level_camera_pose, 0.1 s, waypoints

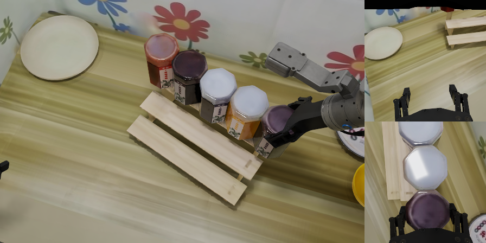R 189 673 294, -35 90 25, 60 1 80, 72. L -364 694 241, 52 57 64, 78 0 -63, 72. Camera 906, 0 91 40, 100 0 0
R547668323465590525560501580072 L409674310552557564578500437072

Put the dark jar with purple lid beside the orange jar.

R547661324466591525560500580072
